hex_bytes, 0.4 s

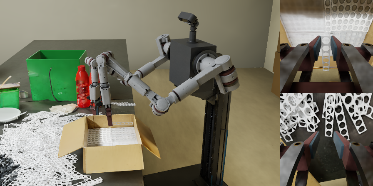R -265 782 1764, -2 100 -1, 27 1 96, 31. L -146 672 1423, 10 100 0, -12 1 99, 20. Camera 839, 0 34 94, 100 0 0

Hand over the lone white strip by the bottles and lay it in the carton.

81183089F7A37D2879972800800800800800800C62
